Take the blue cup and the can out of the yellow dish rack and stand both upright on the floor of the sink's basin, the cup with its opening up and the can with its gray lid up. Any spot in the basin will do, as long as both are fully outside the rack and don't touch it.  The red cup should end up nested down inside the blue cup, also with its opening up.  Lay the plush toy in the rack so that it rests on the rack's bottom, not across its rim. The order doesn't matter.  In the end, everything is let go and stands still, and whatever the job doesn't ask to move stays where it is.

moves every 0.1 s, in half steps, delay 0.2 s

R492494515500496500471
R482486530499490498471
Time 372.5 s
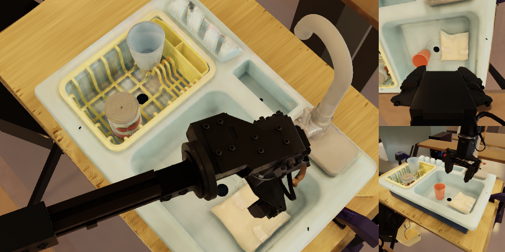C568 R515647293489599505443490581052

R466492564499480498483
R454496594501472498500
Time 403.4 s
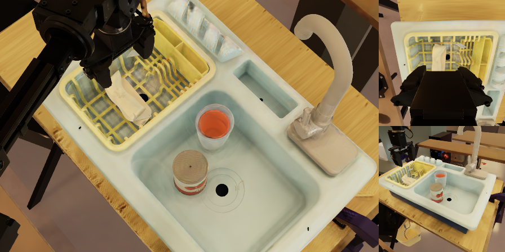C568 R479649331498600500425498434051

hold
hold
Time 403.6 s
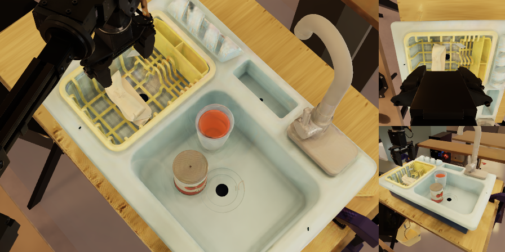C568 R479649332498600500425498434051

hold
hold
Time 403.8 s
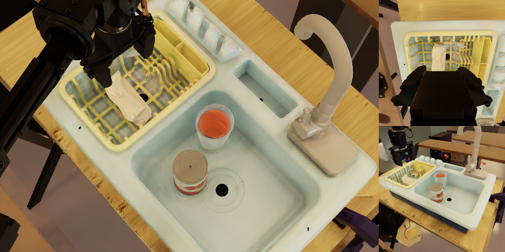C568 R479649332498600500425498434051

hold
hold
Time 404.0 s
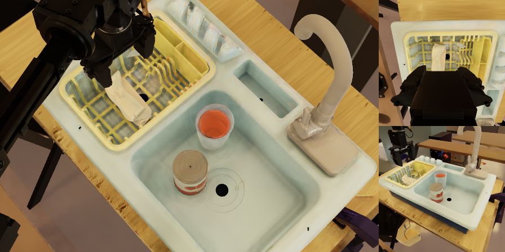C568 R479649332498600500425498434051

hold
hold
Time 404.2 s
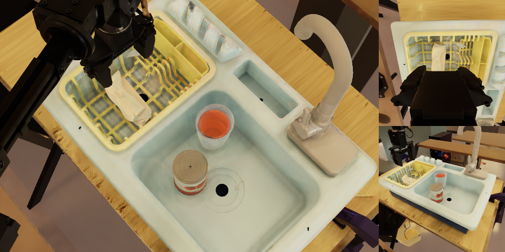C568 R479649332498600500425498434051

hold
hold
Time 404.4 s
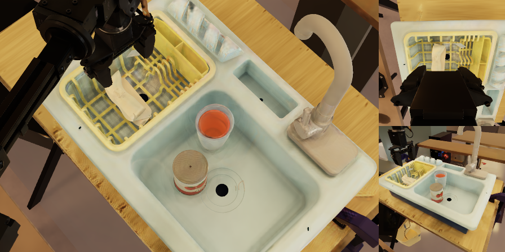C568 R479649332498600500425498434051

hold
hold
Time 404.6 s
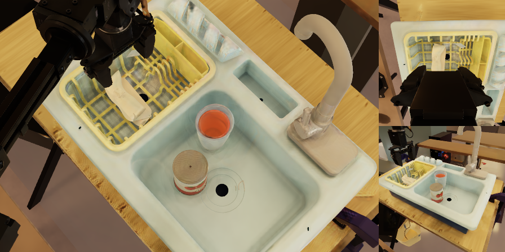C568 R479649332498600500425498434051

done
